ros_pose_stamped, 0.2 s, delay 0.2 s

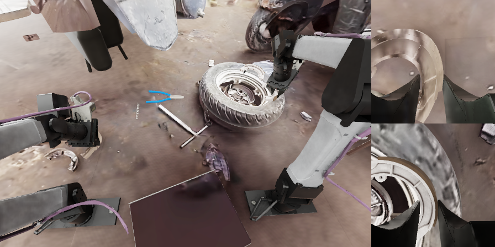R 405 -421 115, 27 -51 -82, -75 -64 15, 23. L 240 343 29, 53 -3 -85, -6 -100 0, 30. Camera -81 10 551, 61 -5 -79, -5 -100 2
right_pose: {position: {x: 0.4050, y: -0.4206, z: 0.1153}, orientation: {x: 0.874, y: -0.380, z: 0.236, w: 0.191}}
right_gripper: {position: 0.0233}
left_pose: {position: {x: 0.2401, y: 0.3431, z: 0.0291}, orientation: {x: 0.961, y: -0.028, z: 0.274, w: 0.008}}
left_gripper: {position: 0.0299}

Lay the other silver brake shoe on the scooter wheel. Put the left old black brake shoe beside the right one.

right_pose: {position: {x: 0.4046, y: -0.4317, z: 0.1184}, orientation: {x: 0.862, y: -0.392, z: 0.241, w: 0.214}}
right_gripper: {position: 0.0000}
left_pose: {position: {x: 0.2435, y: 0.3439, z: 0.0329}, orientation: {x: 0.956, y: -0.020, z: 0.292, w: 0.006}}
left_gripper: {position: 0.0000}
